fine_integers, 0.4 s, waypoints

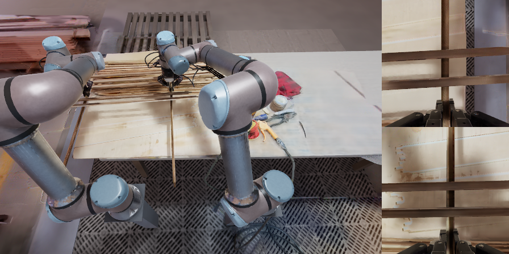R 570 101 123, 1 0 -100, -3 100 0, 11. L 545 561 121, 0 0 -100, 0 100 0, 11. Camera -188 22 944, 52 -2 -85, -3 -100 0
56978,10130,12302,-410,31326,-42,1108,54503,56064,12092,-68,31415,20,1075

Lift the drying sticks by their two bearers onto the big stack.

73261,5866,11324,-551,31412,-17,43,70734,51850,11205,-46,31409,34,0
